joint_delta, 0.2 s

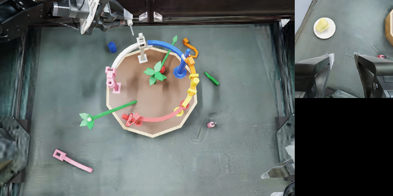R joints 14 -46 46 5 59 -8, -76 -245 217, -19 47 -86, 92 38 0, 34. L joints 54 12 19 -80 34 11, 339 62 176, 19 -85 -50, -11 48 -87, 12. Camera 2 5 718, 22 1 -98, -1 -100 -1

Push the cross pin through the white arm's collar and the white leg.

R500500500500500500501 L500509502495504501488
